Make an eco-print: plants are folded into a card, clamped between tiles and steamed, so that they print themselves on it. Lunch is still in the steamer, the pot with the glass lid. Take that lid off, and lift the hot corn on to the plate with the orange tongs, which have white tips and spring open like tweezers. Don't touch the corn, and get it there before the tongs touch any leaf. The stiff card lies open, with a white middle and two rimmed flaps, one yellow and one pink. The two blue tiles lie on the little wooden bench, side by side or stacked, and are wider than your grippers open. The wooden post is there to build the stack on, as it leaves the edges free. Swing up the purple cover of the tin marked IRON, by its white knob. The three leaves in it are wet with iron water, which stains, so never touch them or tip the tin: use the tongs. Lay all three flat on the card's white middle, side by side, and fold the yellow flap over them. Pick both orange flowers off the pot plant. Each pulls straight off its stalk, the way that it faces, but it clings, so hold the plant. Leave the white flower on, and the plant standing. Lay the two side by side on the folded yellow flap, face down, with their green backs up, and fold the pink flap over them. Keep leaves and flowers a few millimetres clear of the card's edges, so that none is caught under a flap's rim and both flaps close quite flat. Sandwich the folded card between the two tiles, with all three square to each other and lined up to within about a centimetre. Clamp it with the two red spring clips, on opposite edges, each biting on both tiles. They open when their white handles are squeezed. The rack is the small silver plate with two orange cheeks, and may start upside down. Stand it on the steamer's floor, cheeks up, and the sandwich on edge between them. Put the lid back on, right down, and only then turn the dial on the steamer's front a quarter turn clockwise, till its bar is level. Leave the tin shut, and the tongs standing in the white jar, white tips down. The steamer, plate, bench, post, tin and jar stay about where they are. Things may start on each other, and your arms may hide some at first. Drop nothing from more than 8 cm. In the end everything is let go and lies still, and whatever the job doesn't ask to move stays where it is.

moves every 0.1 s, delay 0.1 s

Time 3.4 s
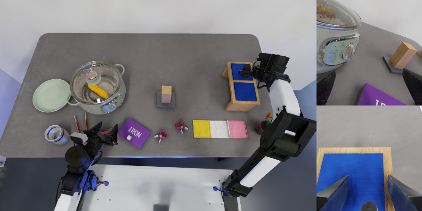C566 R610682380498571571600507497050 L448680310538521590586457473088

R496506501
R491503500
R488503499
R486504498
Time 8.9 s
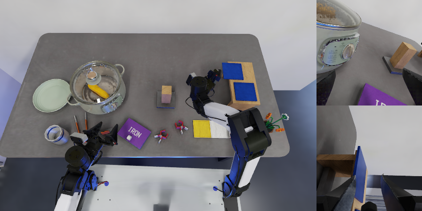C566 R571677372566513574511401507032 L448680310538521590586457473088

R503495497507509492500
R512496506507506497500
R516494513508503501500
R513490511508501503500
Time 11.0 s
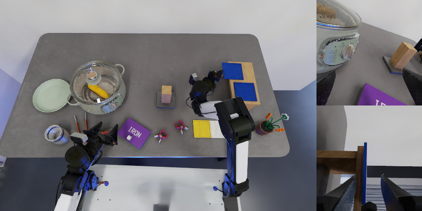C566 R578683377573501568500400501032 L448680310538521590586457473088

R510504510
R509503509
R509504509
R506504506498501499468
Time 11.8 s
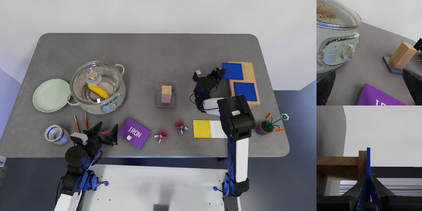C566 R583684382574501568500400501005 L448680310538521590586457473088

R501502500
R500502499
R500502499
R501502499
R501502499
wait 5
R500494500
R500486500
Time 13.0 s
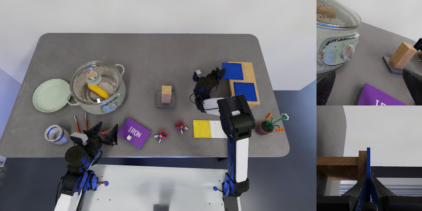C566 R583684382574501567500400501005 L448680310538521590586457473088

R500475499499499499496
R497463499
R483466494502486499496
R470476489501476499496
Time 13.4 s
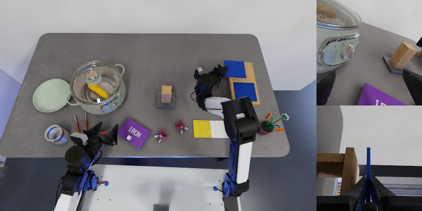C566 R582676379572502569500400502005 L448680310538521590586457473088

R458485486501468499496
R452487484503465500496
R450487481504463500496
R448486480504463500496
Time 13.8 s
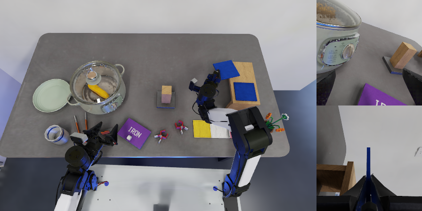C566 R566675372538505592499400505005 L448680310538521590586457473088

R447485478504463500496
R447485477504463501496
R445486475505462501496
R444486474505462501496
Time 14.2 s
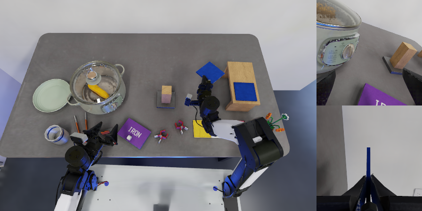C566 R550675365500505600498400505005 L448680310538521590586457473088

R445485472505463501496
R445484471505463501496
R445485469505462501496
R446486468504462501496
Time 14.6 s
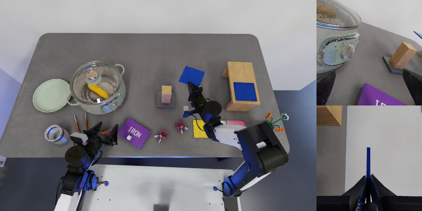C566 R528674355451505587498400505005 L448680310538521590586457473088

R452488471504466501496
R458490474504470501496
R468496479504476501496
R475500483504481501496
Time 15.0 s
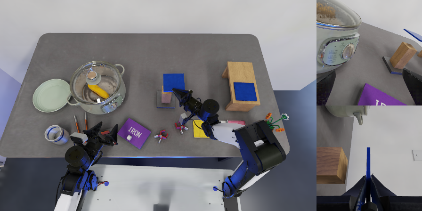C566 R514674347425505566498400505005 L448680310538521590586457473088

R486507490505488501496
R493513495506494501496
R497505497506497501496
R498493497506498501496
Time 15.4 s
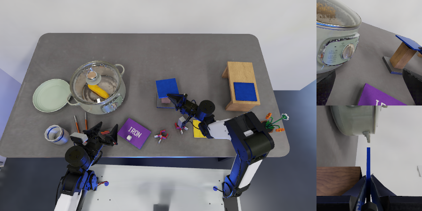C566 R509682344418505557498400506005 L448680310538521590586457473088

R498487497506498501496
R498489497505498501496
R499489497505498501496
R499489498505498501496
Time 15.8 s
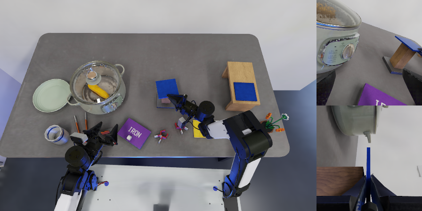C566 R509682344418504557499400504005 L448680310538521590586457473088

R499492497504498500496
R499496498
R499498499
hold
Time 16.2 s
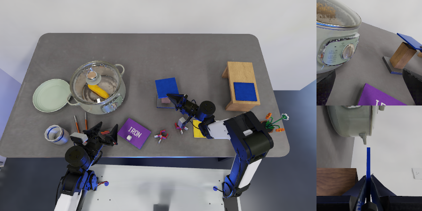C566 R509680344417502556499400501005 L448680310538521590586457473088

hold
R500507500
R500514500
R500515500
R500511500
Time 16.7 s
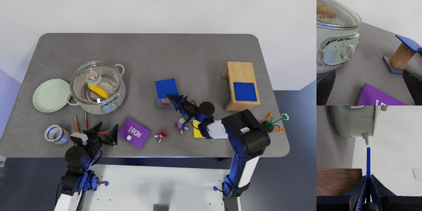C566 R509683344417502556498400501005 L448680310538521590586457473088

R500504500500500501514
R500503500500500500514
R500503500499500500510
R500506500
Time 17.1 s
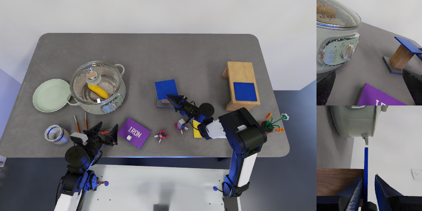C566 R509683343417499555500400498017 L448680310538521590586457473088

R500506500
R500507500497500499500
R500506500
R500504500
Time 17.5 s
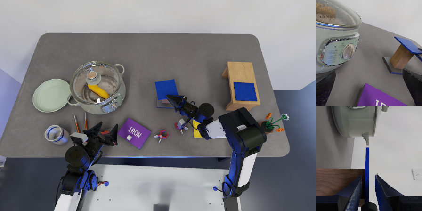C566 R509684343417501555499400500017 L448680310538521590586457473088

hold
hold
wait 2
R508500496
R515501491
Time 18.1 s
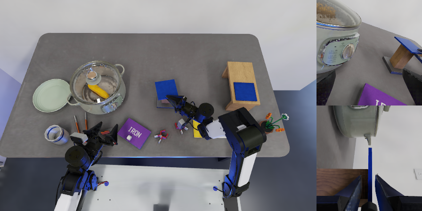C566 R509685343417502555499400501017 L448680310538521590586457473088

R520499488
R519497488
R525497484499500501513
R531497481497501501513
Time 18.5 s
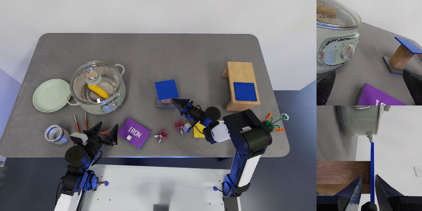C566 R518685338417503556499400503023 L448680310538521590586457473088

R533497482488506503507
R532498484480510505500
R531502487474513507500
R531505490471515508500
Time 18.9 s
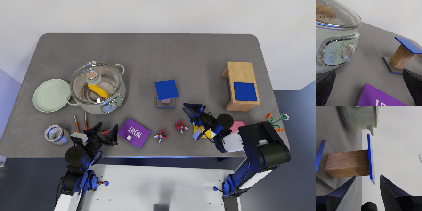C566 R529684331422508562505402519030 L448680310538521590586457473088

R530506491470517508500
R530506491470518508500
R530508490470519509500
R530509489471519509500
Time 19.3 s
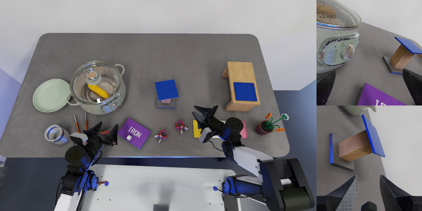C566 R540683327434523572523415548030 L448680310538521590586457473088

R530508488471520509500
R531507488472521509500
R531505489474522509500
R530504488475523509500
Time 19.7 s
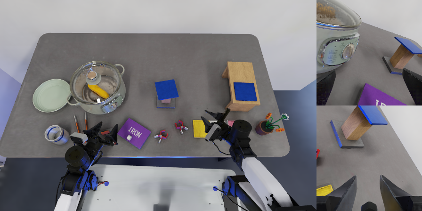C566 R552685322452543576550442564030 L448680310538521590586457473088

R530503488476524509500
R530502488477524509500
R531502488479525509500
R530501487480526508500
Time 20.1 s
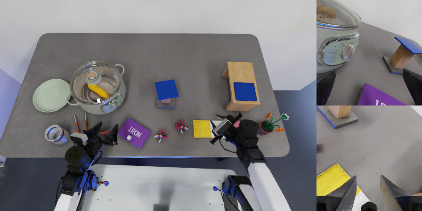C566 R562687318467559574572466560030 L448680310538521590586457473088

R530500487481526508500
R530499488482527507500
R530499488483527507500
R530500488483528506500
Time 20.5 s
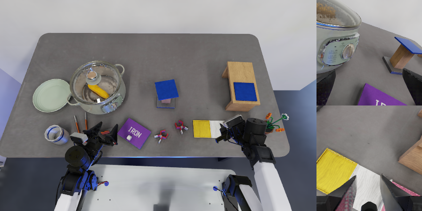C566 R575688312485576563594490534030 L448680310538521590586457473088

R527501490486525505500
R524501492488522504500
R519504495492517502500
R515507498494514501500
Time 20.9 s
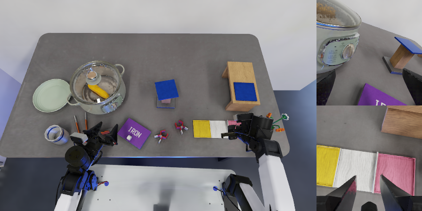C566 R583690308497586551600500506030 L448680310538521590586457473088

R509513504498508500500
R504519508501503500500
R502511508
R502500507503500499500
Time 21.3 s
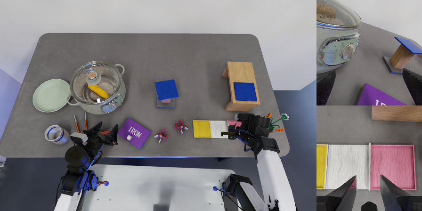C566 R585697308499588547600501499030 L448680310538521590586457473088

R502495506503500499500
R501496504
R501495504503499498500
R501495504502499498500
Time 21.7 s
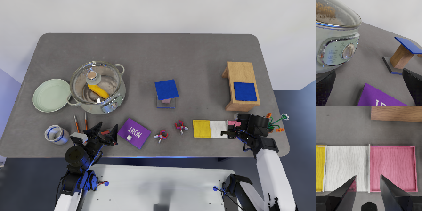C566 R585697309499588548600502499030 L448680310538521590586457473088

R502497503
R501498502
R501498501
hold
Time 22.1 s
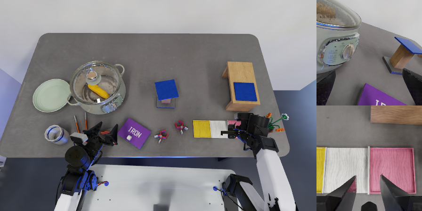C566 R585696310500587549600501499030 L448680310538521590586457473088

hold
hold
hold
R500510503
R500521506
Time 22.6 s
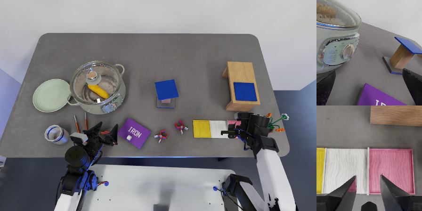C566 R586697310500587550600500499030 L448680310538521590586457473088

R499527507
R499525507
R500520507
R500516505
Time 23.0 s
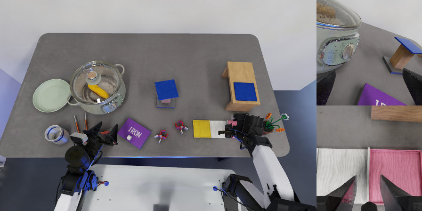C566 R586706313500587549600500500030 L448680310538521590586457473088

R499513504
R499513503
R500509501500501501470
R500505500500501501470
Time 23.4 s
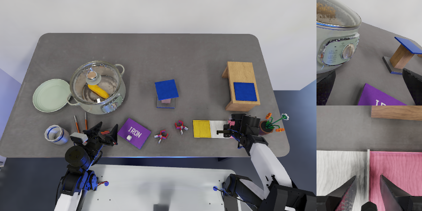C566 R586710314500587549600500500016 L448680310538521590586457473088

R499502499500500501484
R499502498
R499502498
R498503498
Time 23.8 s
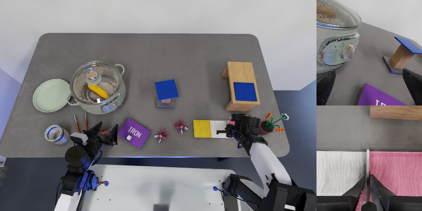C566 R586710315501587550600500499005 L448680310538521590586457473088

R498502498
R498502498
R498502498
R498502499
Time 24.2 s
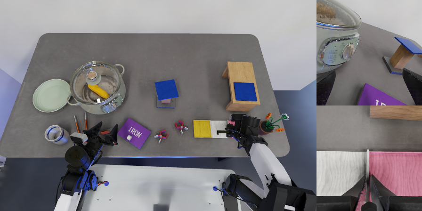C566 R586710314501587550600500499005 L448680310538521590586457473088

R498502499
R498501499
R498501499
R498501499
R498491499
R498481499
R498469499
R498460501
R478458498500495499496
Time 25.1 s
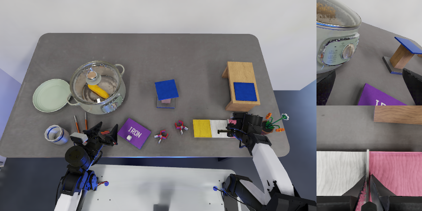C566 R584703314498587549600502501005 L448680310538521590586457473088

R459460494499491499496
R450463500499489499496
R450464510500491498496
R454465524502494496496
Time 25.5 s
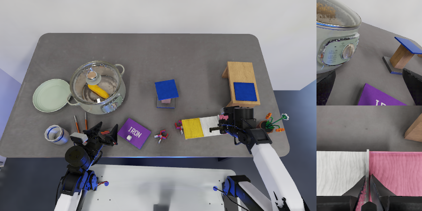C566 R567689314489588547599503517005 L448680310538521590586457473088

R457466533503498495496
R459469540503501496496
R459472543503502497496
R459475545504502498496
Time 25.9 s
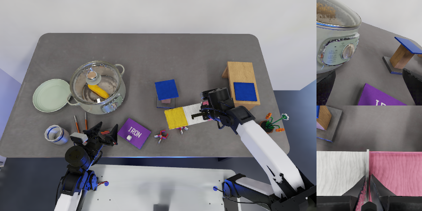C566 R545677329489588546597500524005 L448680310538521590586457473088

R459478546503503499496
R458481546502504500496
R458483546502504500496
R464491541502505499496
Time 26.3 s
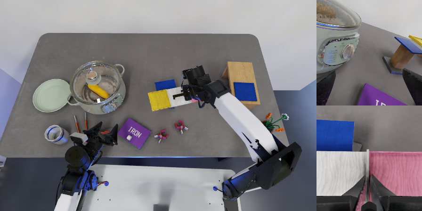C566 R530672345488587547597501524005 L448680310538521590586457473088

R469499536502505499496
R485511522502504499496
R498519510502503498496
R504510506503502498496
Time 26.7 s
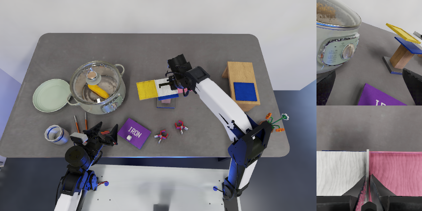C566 R518675355488588546598502522005 L448680310538521590586457473088

R504500506503502499496
R503495507504502499497
R504495506503502499497
R504495505503502499497
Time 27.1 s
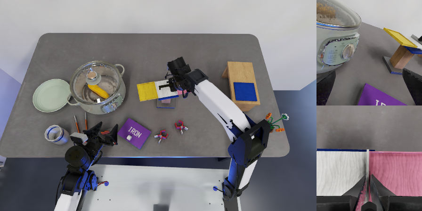C566 R519677356488588547598502521004 L448680310538521590586457473088

R504495505503502498497
R503495504503502499497
R501496503
R500497502
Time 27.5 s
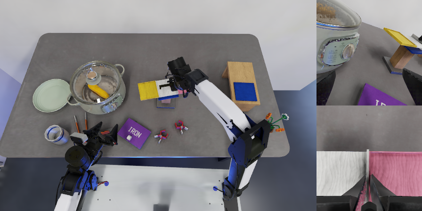C566 R519677357490587549598500520004 L448680310538521590586457473088

hold
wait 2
R500506500
R501513500
R501515499
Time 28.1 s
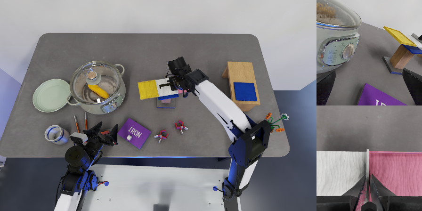C566 R519678357490586550598500520004 L448680310538521590586457473088

R501513500
R501507500500500500521
R501504500499500499521
R501503499499500499514
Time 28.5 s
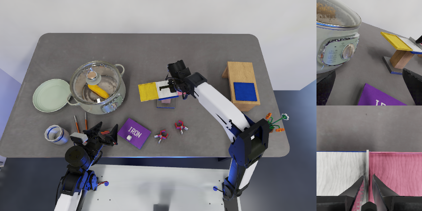C566 R519680357490586550598500520016 L448680310538521590586457473088

R501503499
R501504498
R501504498
R502504498
R501504499
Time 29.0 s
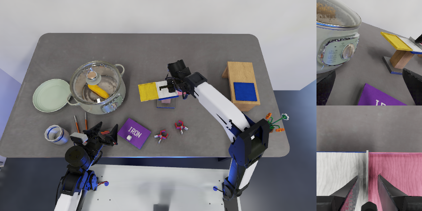C566 R520680357490586550598500519024 L448680310538521590586457473088

R501503499
R501502499
hold
hold
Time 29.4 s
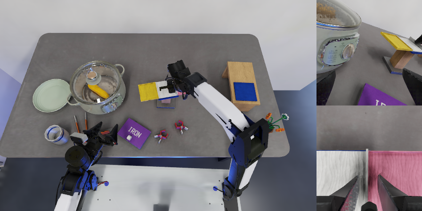C566 R520681357491587549598500519024 L448680310538521590586457473088

hold
R501490497 L494490511495497504481
R502479494 L488481522489494508481
R501470492 L480466535485492513490
R501468492 L475462541481492517500
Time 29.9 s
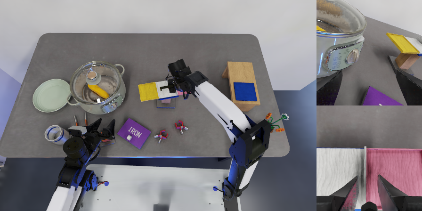C566 R521676355491587549598499519024 L444673317531536588591462484070

R509466484501499501500 L473463542477493518500
R518462477502499502500 L473469539474495518500
R536472468505499504500 L473472536473497517500
R549490462507499505500 L474473534472499516500
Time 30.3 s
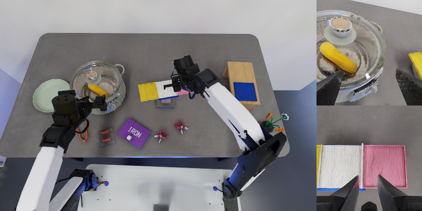C566 R528663346489585552598501519024 L435656336513564576598481499070

R555499462509499505500 L477479528474500513500
R552497464511499505500 L480484522476501511500
R551496465512501504500 L485496517481502508500
R551496464512503503500 L488506515485502506500
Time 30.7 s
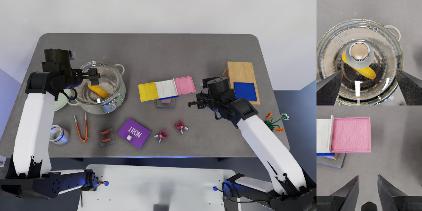C566 R548664331488579560598502517024 L429647348504581559600494501070

R552497464512505502500 L493518512490501503500
R553497463513507501500 L496524511495500502500
R544498468511508499500 L498517507
R536497474509508498500 L498508505
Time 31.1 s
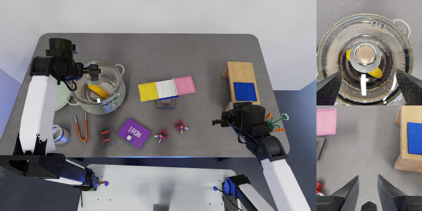C566 R571664314496568573600501505024 L427653353501587550600498500070

R518498486505504499500 L499503503
R504498495 L499504501
R497498499502498501500 L499504501
R497497500 L499504501
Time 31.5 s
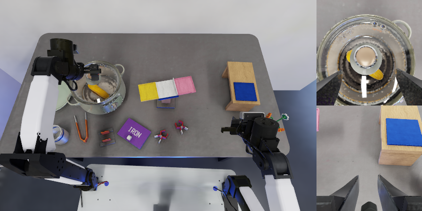C566 R577665311501566575600499500024 L427653353501586551600499500070

R497496500 L499503501
R497496501 L500502501
R498497500
R499498500
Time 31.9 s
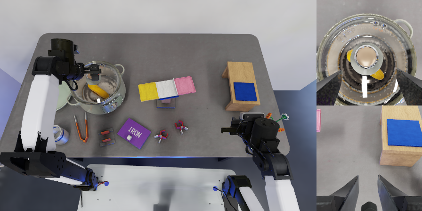C566 R576664311500565576600500501024 L427653353501587550600499500070

hold
hold
hold
L499511505
L498522511
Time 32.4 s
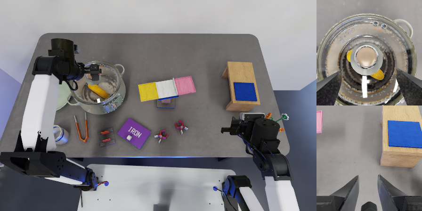C566 R576664311499564576600500501024 L427654354501587550600499500070

L498528514
L498526516
L498520514
L498517512
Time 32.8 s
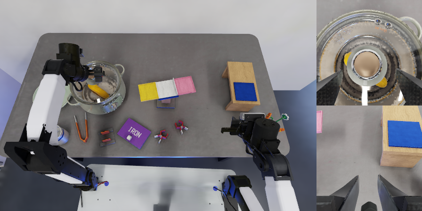C566 R576664311499564576600500501024 L427665359500587549600499500070

L499513509
L499512508
L500507505501500500460
L500503502500500500460
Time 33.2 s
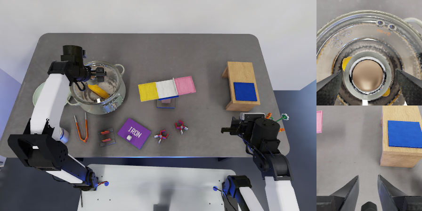C566 R576664311499564576600500501024 L426669361500587550600499501056

L500500501500500500469
L501500501500500499480
L501500500500500499480
L501500500500500499480
